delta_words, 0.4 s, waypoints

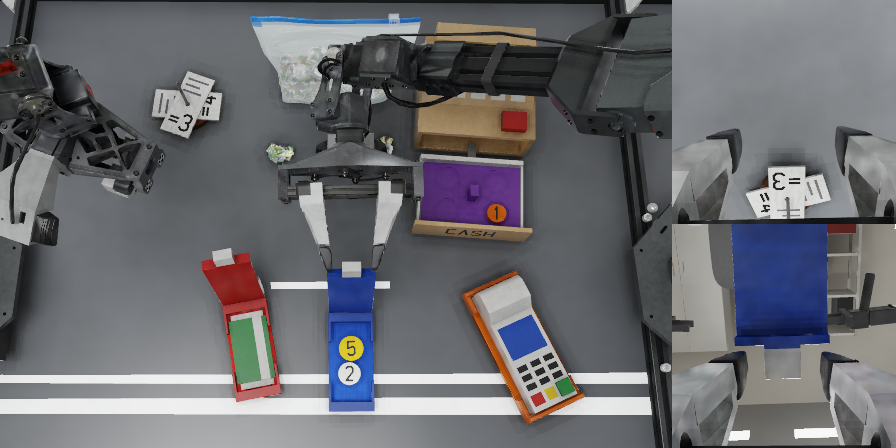R 11 689 161, 2 20 -98, 100 -2 1, 41. L -258 695 262, -1 100 0, -94 -1 35, 54. Camera 826, -1 96 28, 100 1 0

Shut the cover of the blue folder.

R left 1 up 4 near 5 tipleft 1 close 4 L right 0 tipaway 0 open 1
